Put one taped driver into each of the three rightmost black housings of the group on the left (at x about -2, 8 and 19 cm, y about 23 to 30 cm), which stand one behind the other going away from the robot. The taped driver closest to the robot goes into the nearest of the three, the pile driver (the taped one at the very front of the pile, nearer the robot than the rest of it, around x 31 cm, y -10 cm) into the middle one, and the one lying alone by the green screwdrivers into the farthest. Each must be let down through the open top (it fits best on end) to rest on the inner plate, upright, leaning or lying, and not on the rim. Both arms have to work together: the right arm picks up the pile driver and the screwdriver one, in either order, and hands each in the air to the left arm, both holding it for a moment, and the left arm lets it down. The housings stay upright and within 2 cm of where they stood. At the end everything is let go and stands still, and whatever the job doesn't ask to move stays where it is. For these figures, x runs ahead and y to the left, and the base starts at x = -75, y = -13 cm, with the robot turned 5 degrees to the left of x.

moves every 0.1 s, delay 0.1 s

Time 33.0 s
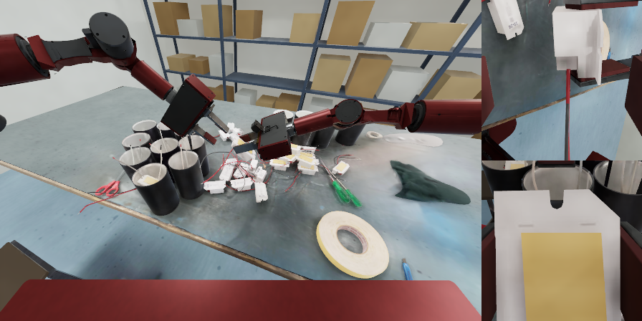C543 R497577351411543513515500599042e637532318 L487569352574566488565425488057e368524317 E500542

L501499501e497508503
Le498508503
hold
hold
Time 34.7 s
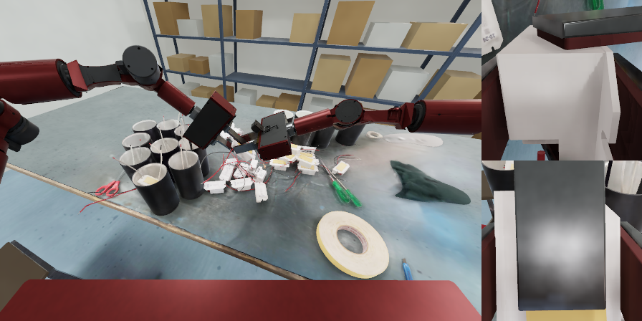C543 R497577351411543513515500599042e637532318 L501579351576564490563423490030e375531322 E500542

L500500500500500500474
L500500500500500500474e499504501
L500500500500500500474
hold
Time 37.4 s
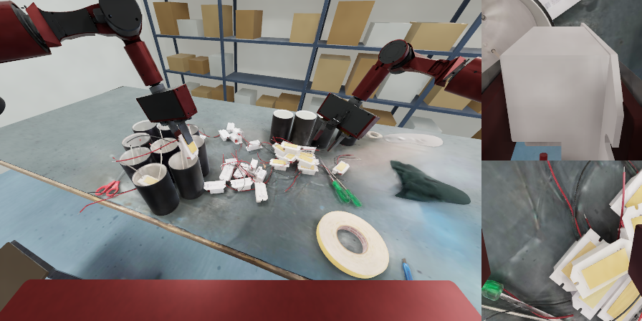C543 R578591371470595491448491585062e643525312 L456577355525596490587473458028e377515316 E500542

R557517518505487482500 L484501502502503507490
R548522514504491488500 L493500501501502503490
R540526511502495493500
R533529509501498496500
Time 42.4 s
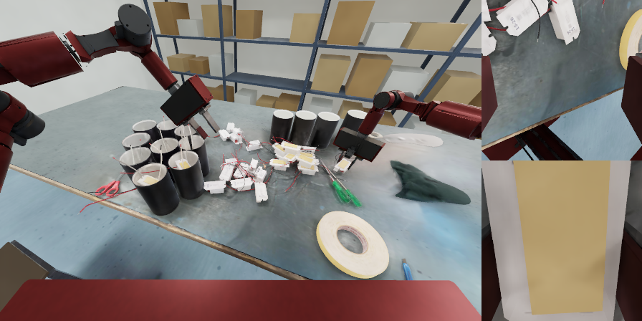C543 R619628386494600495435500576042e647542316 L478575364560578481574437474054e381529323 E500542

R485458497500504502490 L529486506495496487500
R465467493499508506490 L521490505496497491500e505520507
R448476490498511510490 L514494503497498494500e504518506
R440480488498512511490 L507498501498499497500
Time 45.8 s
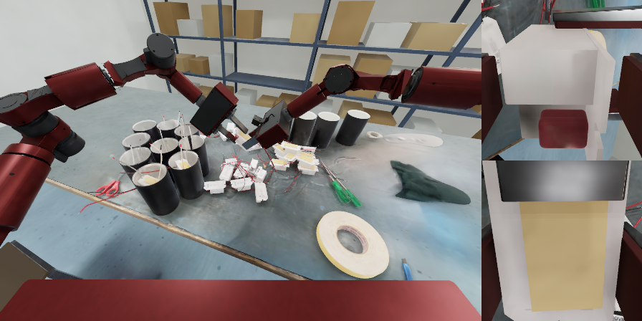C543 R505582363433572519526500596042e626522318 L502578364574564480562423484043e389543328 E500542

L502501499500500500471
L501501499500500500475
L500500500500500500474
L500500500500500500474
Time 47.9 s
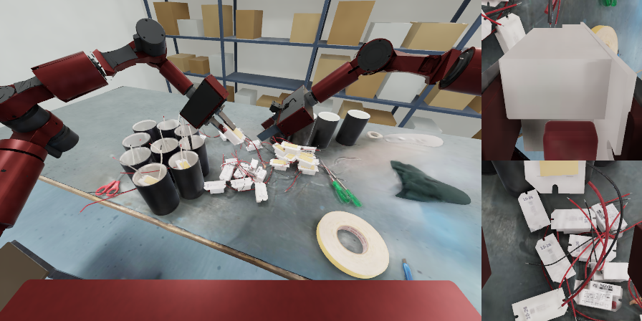C543 R518570360433572519527500596061e637517311 L491574367568570480567429479028e388538327 E500542

R508491498 L462502515506505516490
R504496499 L461503516507506517490
L461503515507506517490
L461503515507505517490
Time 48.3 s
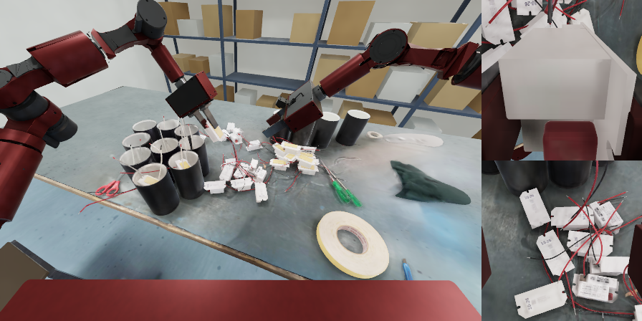C543 R521567359433572519527500596061e640516309 L474576374548586482579449467028e394531326 E500542

L461503515507505517490
L463503515506505516490
L465502514506505515490
L475501510504504511490
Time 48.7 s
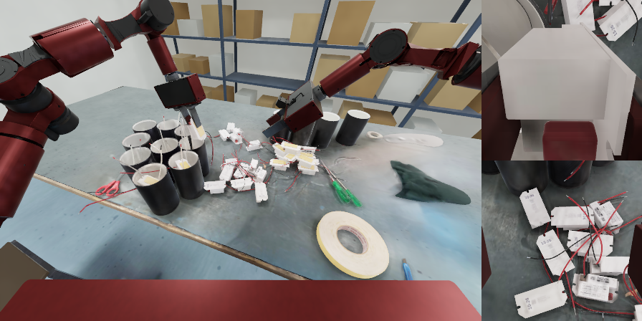C543 R521567359433572519527500596061e640516309 L458577380525596488586473456028e401527325 E500542

L484500506503502507490
L493501502502501504490
hold
hold
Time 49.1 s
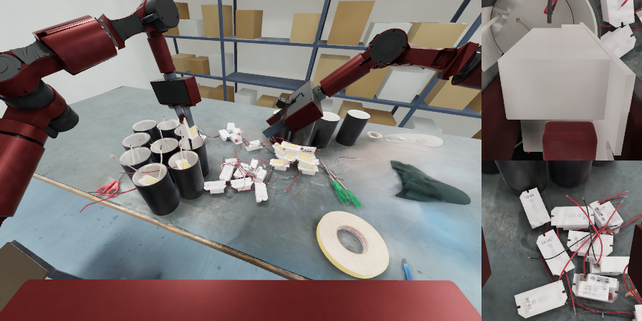C543 R521567359433572519527500596061e640516309 L453578382515598491586483453028e403525324 E500542

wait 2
L498504501499499500490
L496510502
L497520501
L498527500
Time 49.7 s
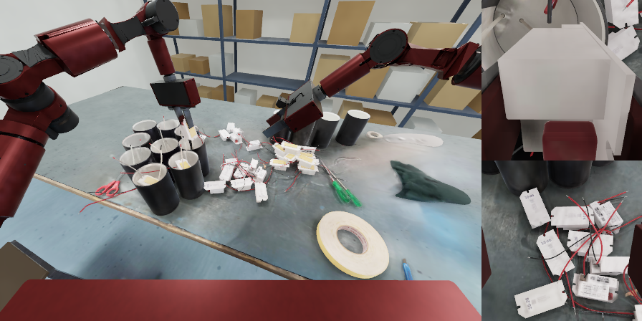C543 R521567359433572519527500596061e640516309 L452581383515598491587482453028e402527325 E500542

L499530500
L499531500
L499531500
L499529500
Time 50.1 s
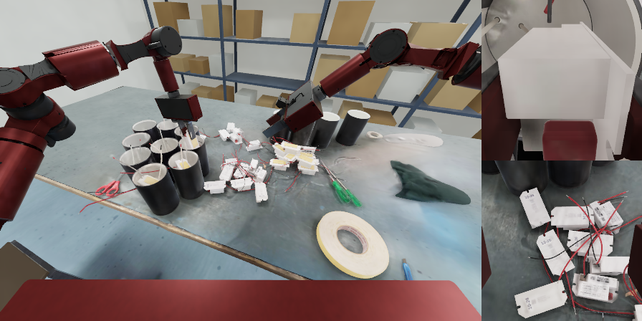C543 R521567359433572519527500596061e640516309 L452593383515598491587482453028e396532326 E500542

L500523500
L500518500
L500512500
L500508500
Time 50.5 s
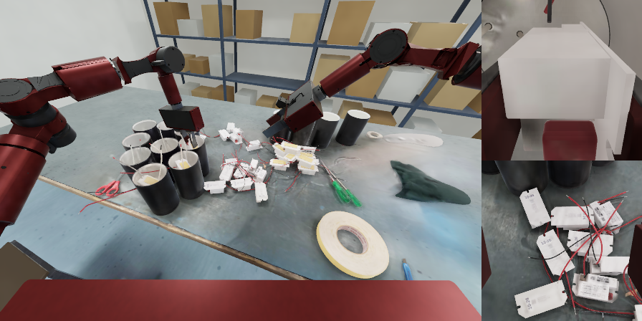C543 R521567359433572519527500596061e640516309 L452603383515598491587482453028e394536327 E500542

L500504500
hold
hold
hold
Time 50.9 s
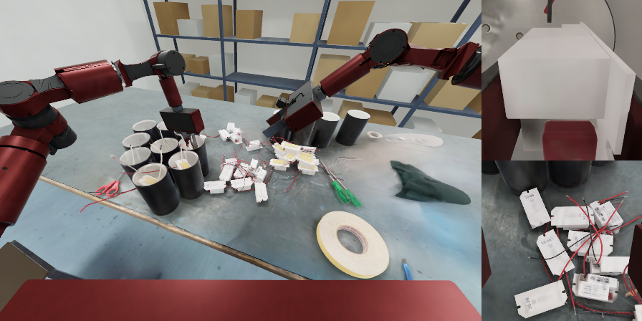C543 R521567359433572519527500596061e640516309 L452604383515598491587482453028e393537328 E500542

L500500499500500500514
L500500499500500499507
L500499500500500499507
L500497500
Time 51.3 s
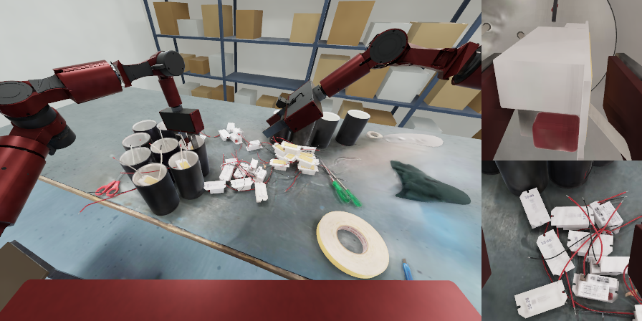C543 R521567359433572519527500596061e640516309 L451604383515598491587482454038e393537327 E500542

L498487501
L496476502
L496467502
L495463502
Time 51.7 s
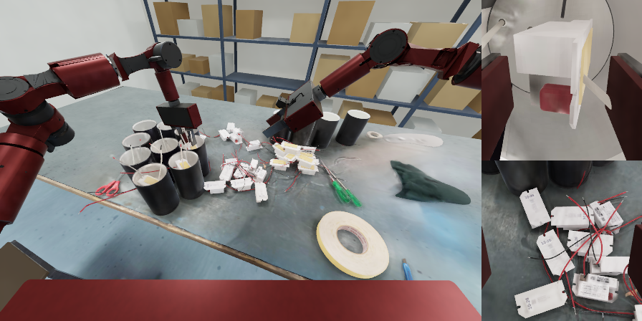C543 R521567359433572519527500596061e640516309 L450597384515598491587482454040e394534327 E500542

L494459498
L493457495
L492455494
L492455493
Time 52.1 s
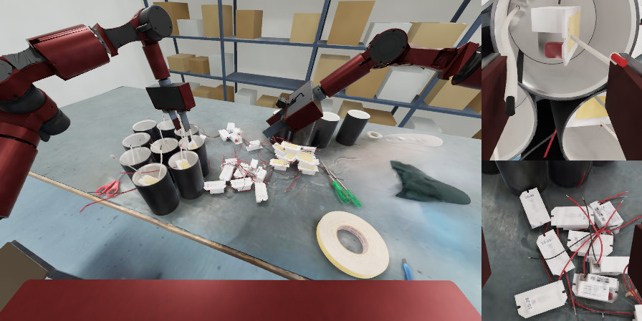C543 R521567359433572519527500596061e640516309 L447580383515598491587482454040e397526324 E500542

L494464494
L497475495
L499488497
L500496499
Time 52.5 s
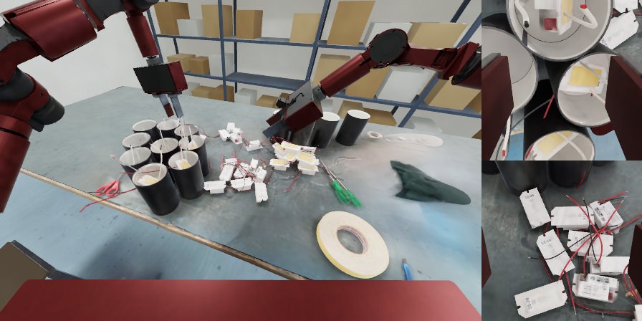C543 R521567359433572519527500596061e640516309 L444567380515598491587482454040e399520322 E500542

hold
hold
hold
hold
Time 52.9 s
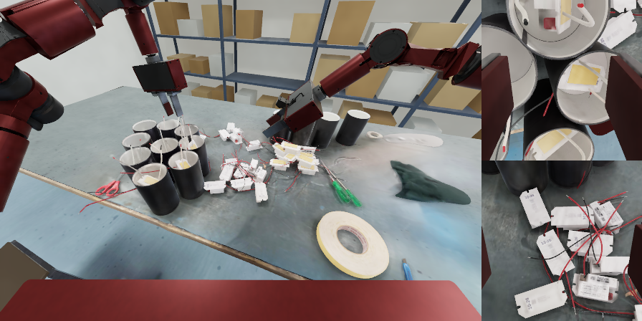C543 R521567359433572519527500596061e640516309 L444567380515598492587482454040e400520322 E500542

hold
hold
hold
hold
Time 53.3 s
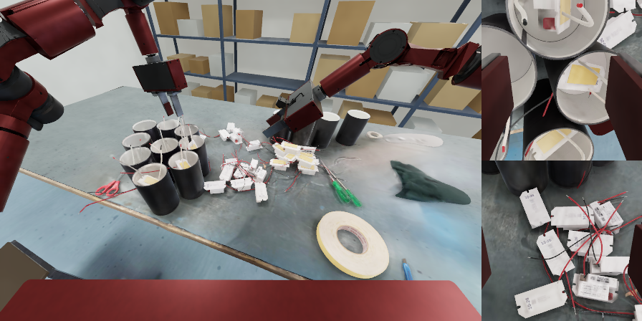C543 R521567359433572519527500596061e640516309 L445566380516598492587482454040e400520322 E500542

hold
hold
hold
hold
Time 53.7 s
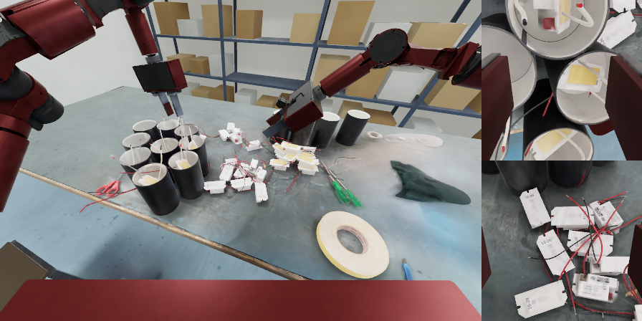C543 R521567359433572519527500596061e640516309 L445566380516598492587482454040e400520322 E500542

done
